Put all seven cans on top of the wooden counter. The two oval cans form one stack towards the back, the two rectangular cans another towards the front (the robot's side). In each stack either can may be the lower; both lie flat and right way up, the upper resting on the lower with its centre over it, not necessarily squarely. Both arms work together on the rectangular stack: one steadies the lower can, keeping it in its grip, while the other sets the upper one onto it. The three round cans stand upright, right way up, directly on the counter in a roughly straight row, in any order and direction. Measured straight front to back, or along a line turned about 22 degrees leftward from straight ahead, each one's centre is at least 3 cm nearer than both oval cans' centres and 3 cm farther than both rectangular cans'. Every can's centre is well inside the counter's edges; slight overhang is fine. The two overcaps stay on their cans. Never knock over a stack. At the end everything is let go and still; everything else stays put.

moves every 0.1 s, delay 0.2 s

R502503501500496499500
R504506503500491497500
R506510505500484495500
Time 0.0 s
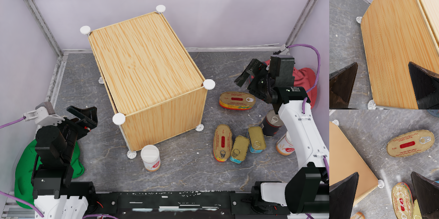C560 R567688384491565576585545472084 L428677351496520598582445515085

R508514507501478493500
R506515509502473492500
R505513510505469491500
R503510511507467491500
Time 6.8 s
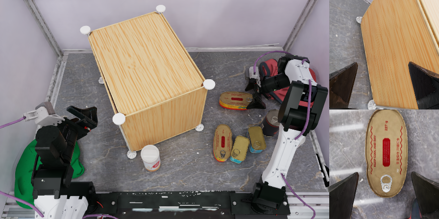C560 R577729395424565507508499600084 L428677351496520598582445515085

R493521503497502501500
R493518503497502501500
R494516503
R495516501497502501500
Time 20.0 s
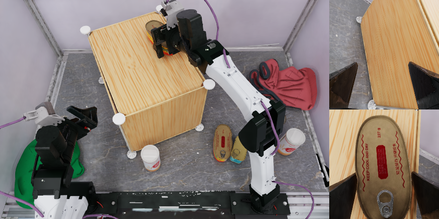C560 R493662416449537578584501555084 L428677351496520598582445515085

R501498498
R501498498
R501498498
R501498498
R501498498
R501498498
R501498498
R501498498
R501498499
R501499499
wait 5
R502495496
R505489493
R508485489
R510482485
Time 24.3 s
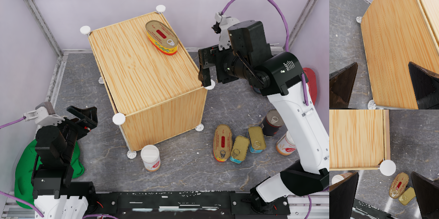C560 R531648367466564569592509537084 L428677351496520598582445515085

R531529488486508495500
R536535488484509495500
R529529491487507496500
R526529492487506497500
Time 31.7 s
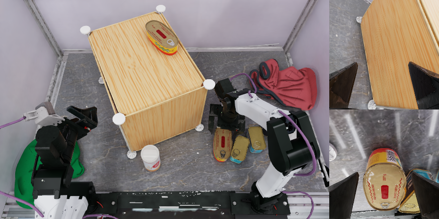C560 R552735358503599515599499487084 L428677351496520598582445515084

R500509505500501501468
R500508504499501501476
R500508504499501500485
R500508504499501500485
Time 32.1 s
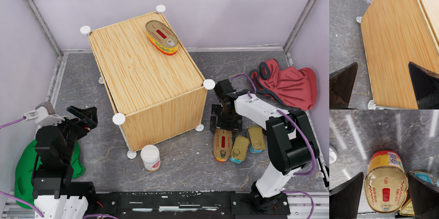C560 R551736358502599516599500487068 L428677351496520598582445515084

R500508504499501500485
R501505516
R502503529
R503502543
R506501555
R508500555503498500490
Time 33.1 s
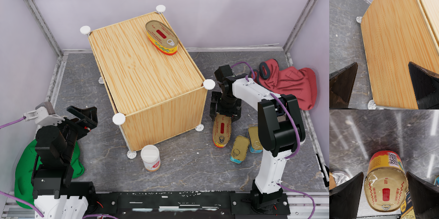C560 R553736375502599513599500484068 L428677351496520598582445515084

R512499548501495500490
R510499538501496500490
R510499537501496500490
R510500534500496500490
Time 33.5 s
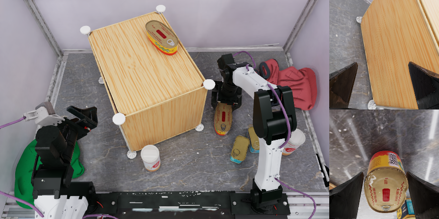C560 R555736388502599515599500486068 L428677351496520598582445515084

R509500536500496500490
R509500536501497500490
R508502528500497500490
R507503524499497500490
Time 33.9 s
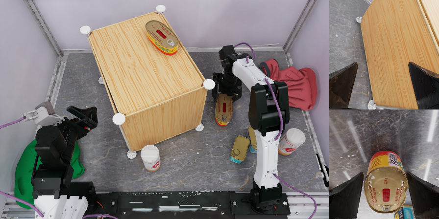C560 R557736399502599515599500487068 L428677351496520598582445515084

R506503520
R505504517
R505505513
R505506511
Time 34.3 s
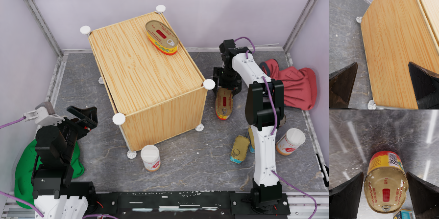C560 R558736405502599515599500488068 L428677351496520598582445515084

R505506510501498501518
R505506508501498501518
R505506508501498500516
R504505507
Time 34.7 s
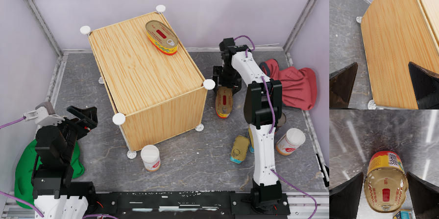C560 R558736407502599514599500489075 L428677351496520598582445515084

R502503507
R502501508
R502501507
R501498505506499500500
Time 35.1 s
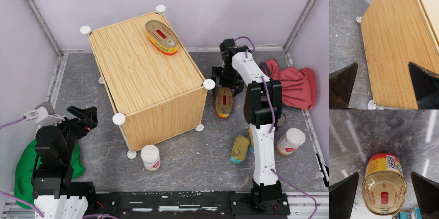C560 R559738407502599513599499489084 L428677351496520598582445515084

R501496501510500500500
R500495495516500499500
R499485493522500498500
R499484493527501497500
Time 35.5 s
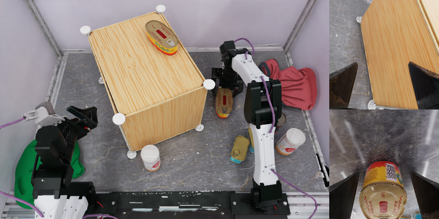C560 R559740407502599517600500490084 L428677351496520598582445515084

R497484498531501497500
R495483501534501497500
R495483503535501497500
R495483505536501497500
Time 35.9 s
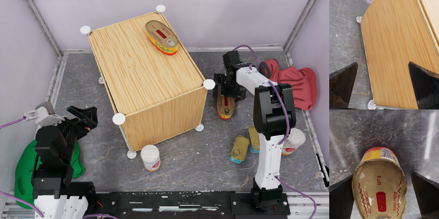C560 R561740401503594535600500490084 L428677351496520598582445515084

R495483504536501497500
R495483503536501497500
R495484500535501497500
R495485499534501497500
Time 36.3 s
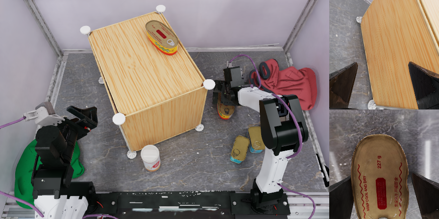C560 R560739399506580560600500491084 L428677351496520598582445515084

R495486497533501497500
R495487496530500497500
R495488494528500498500
R495491493524500498500
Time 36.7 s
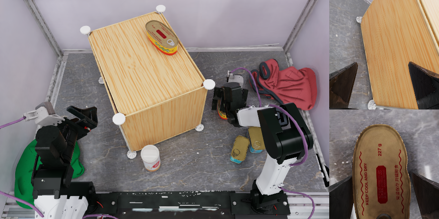C560 R560738398508558581599500490084 L428677351496520598582445515084

R497496491520500499500
R498502490515500499500
R497507487510500499500
R497511486505500499500
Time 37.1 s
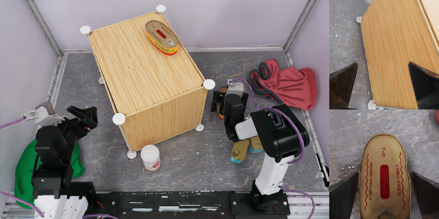C560 R559733398509535593599500490084 L428677351496520598582445515084

R497515485501499499500
R497518484497499500468
R497519484495498500468
R497520484494498500476
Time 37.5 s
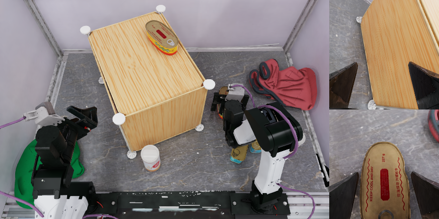C560 R560730399511523597599501488080 L428677351496520598582445515084

R497521484493498500482
R498521485493499500482
R499521487492499499482
R499515488492499499490
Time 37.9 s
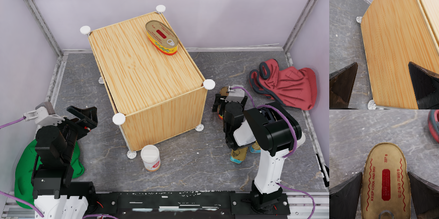C560 R559730398510521597599501489071 L428677351496520598582445515084

R499510488492499499490
R499500487491500499490
R499490487492500499490
R499479488494500500490
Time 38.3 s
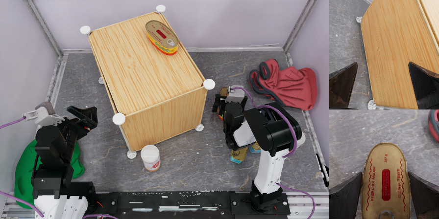C560 R559730397510522597599501490071 L428677351496520598582445515084

R500469491497500501490
R500470496
R499471501504500502490
R497472506507500503490
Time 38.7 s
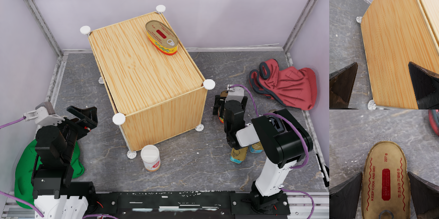C560 R559730393510533594600497491071 L428677351496520598582445515084

R496472509509500504490
R496472509509500504490
R496472509509500504490
R496472509509500504490
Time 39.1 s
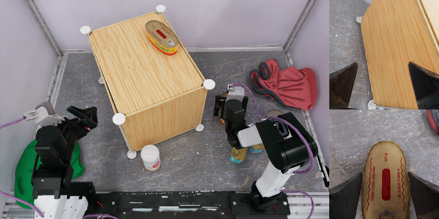C560 R560730391510536593599496491071 L428677351496520598582445515084

R496473510510501504490
R497477510509501503490
R497484509507501503490
R498488508506501502490
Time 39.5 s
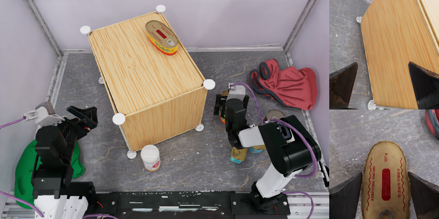C560 R559727391509534594600497491071 L428677351496520598582445515084

R499489507505501501490
R500492506504501501490
R500495504
R501498502
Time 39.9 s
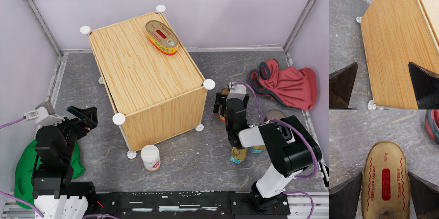C560 R558724393509530595600500491071 L428677351496520598582445515084

R501501500
R501503499
R501504499
R500504499
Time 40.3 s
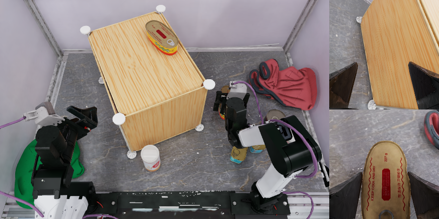C560 R558722394509527596600500490071 L428677351496520598582445515084

R500504499
R500504499
R500504499
R500503499
R500504499
R500503499
R501507505
R501511510
R502513514
R503511515
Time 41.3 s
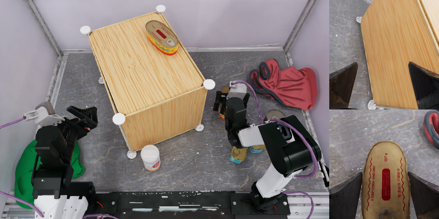C560 R558723394510528596599500490071 L428677351496520598582445515084

R502506515
R503502514503499501490
R502501512503499501490
R502501509503499501490
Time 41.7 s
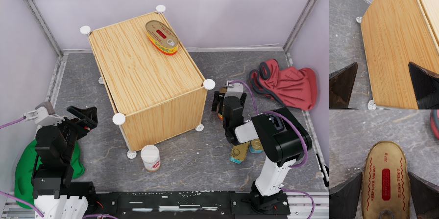C560 R558729397510531595599499490071 L428677351496520598582445515084

R502501507503499500490
R502500505503499500490
R502498504502499500514
R503498502501499500514
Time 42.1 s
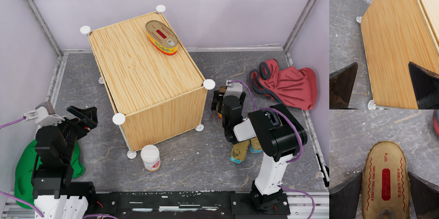C560 R558731399510530595599500490071 L428677351496520598582445515084

R503498502501499500513
R504504498
R505510495496499498500
R505512494495499498500
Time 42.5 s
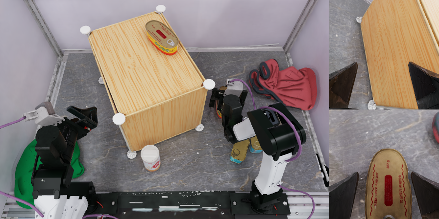C560 R557727402510525596599502490084 L428677351496520598582445515084

R503511494495499498500
R501513486495499498500
R500514480496500498500
R501513479496501498500
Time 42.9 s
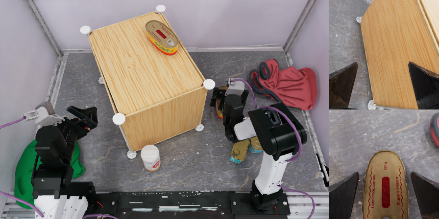C560 R558727402510525596599502489084 L428677351496520598582445515084

R501510482
R498504488
R498504489
R499503491
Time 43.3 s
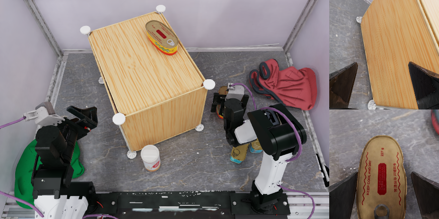C560 R559732397510530595599500490084 L428677351496520598582445515084

R500505492
R500509493
R500512492
R500513492
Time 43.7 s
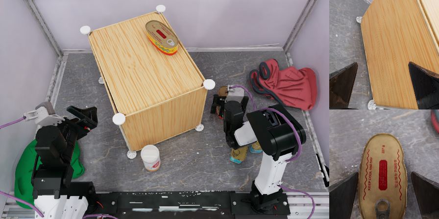C560 R559732396509528596600500490084 L428677351496520598582445515084

R500512493
R501508495
R501506495
R501505495
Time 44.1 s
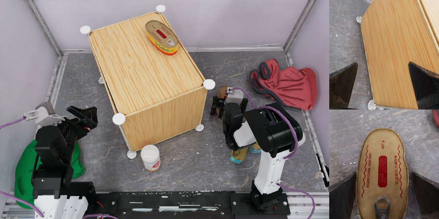C560 R559734395510528595599500490084 L428677351496520598582445515084

R501504494
R501505494
R501505494
R500505495
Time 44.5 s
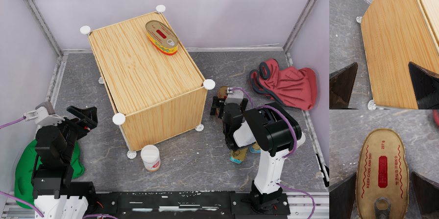C560 R559735395510528596599500490084 L428677351496520598582445515084

R500504497
R500502498
hold
hold
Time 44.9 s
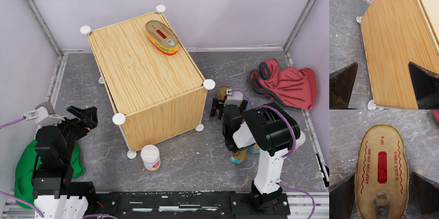C560 R559736394511528595599499489084 L428677351496520598582445515084

hold
hold
R499500500500500501468
R499499501500500501468
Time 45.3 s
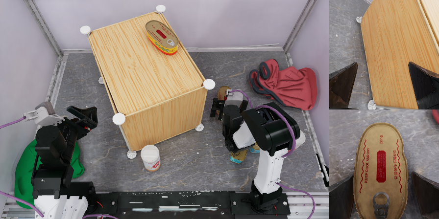C560 R559736394511528595599499489084 L428677351496520598582445515084

R500500501500501501477
R500500501500500500484
R500500501500500500484
R500500501500500500484
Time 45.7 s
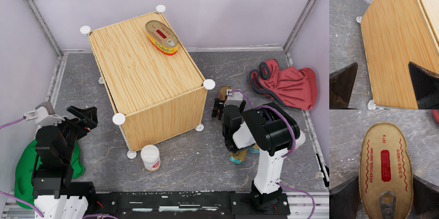C560 R559736394511528595599499489069 L428677351496520598582445515084

R500494500
R500488500
R500478500
R500468499
R499459499
R498452501504500501490
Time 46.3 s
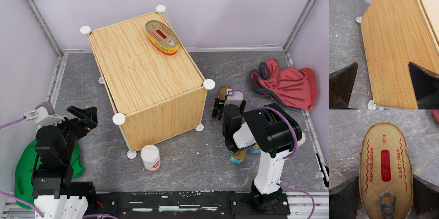C560 R559735393511531594599499488069 L428677351496520598582445515084

R497460504505500502490
R497471505505500501490
R497479507505500501490
R497480509506500501490
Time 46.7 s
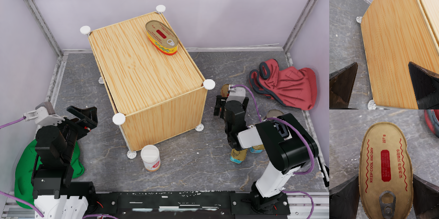C560 R560728391511533594599498489069 L428677351496520598582445515084

R496476511508500502490
R496475512509500502490
R496475512509500502490
R496475511508500502490
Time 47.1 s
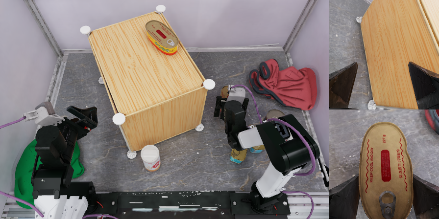C560 R560729390512535593599497489069 L428677351496520598582445515084

R497477510508500502490
R498483507506501501490
R500492504503501500490
hold
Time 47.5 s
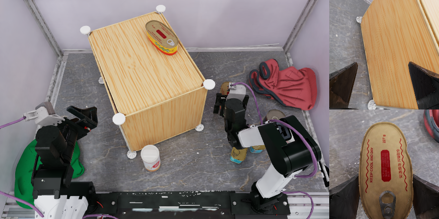C560 R559724392511530595599500489069 L428677351496520598582445515084

R501505499
R501505498
R500505499
R500505499
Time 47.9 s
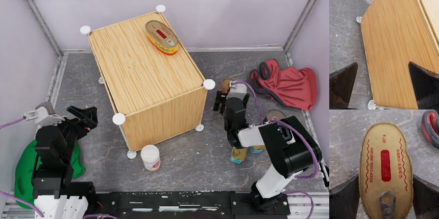C560 R559722393512527596599500488069 L428677351496520598582445515084

R500505499
R500505499
R500505499
R500505499
R500505499
R500505499
R500505499
R500504499
R500502499
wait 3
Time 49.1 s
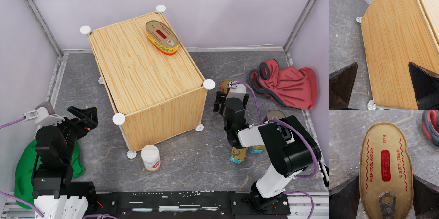C560 R559723393512529595599499488069 L428677351496520598582445515084

hold
R499487502501499501490
R497476503501498501490
R493456508501495501490
R489437513502491501490
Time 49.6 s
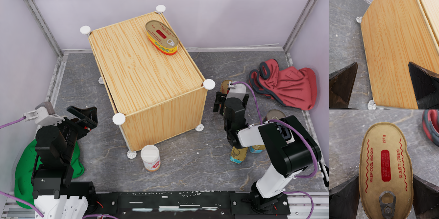C560 R559723393512530595599499488069 L428677351496520598582445515084

R483425518503488502490
R481426518501486501490
R479435515497484499490
R479443513494483498490
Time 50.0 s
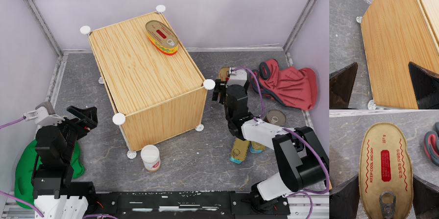C560 R554704399505525597600501495069 L428677351496520598582445515084

R477445511493483498490
R474442509495483499490
R471440508495483499490
R467443508495483499490
